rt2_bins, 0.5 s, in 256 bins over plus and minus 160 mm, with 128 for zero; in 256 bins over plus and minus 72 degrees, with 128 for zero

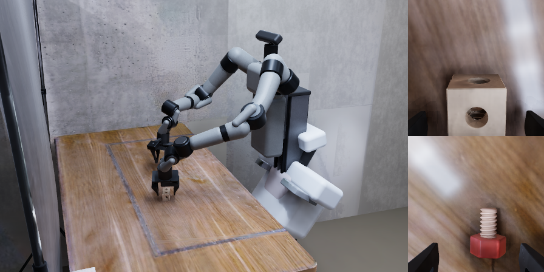R 467 -92 42, 12 13 -98, 72 -69 0, 51. L 521 171 21, -8 -25 -96, -96 29 1, 61. Camera 919 1696 836, -32 -88 -34, -94 34 0

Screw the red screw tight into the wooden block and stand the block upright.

0 125 128 121 153 105 125 108 128 128 128 128 128 128 80
